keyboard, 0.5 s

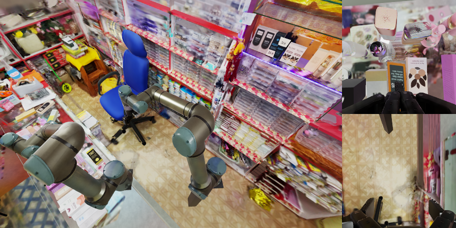R -237 1003 681, 4 100 -3, -69 0 -73, 87. L -803 1097 431, 6 100 5, 67 0 -74, 0. Camera 1201, 2 80 60, 100 -3 0

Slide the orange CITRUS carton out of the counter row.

L> d32 f48 w30 i8 e6 l9
